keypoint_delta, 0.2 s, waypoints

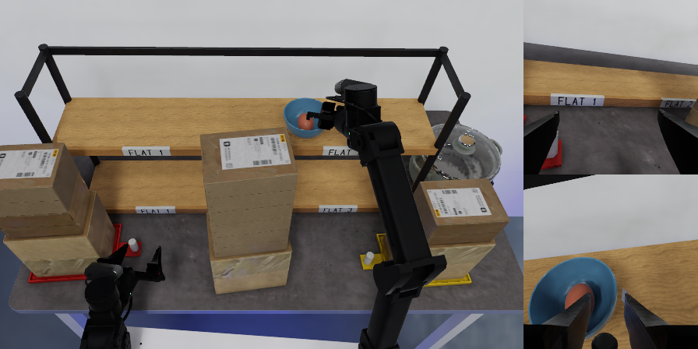R 187 691 719, -15 52 84, 98 21 4, 31. L -280 955 491, 22 15 96, 96 -20 -18, 91. Camera 1084, 2 79 61, 100 -2 0

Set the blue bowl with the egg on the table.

R499506506505505499497503498
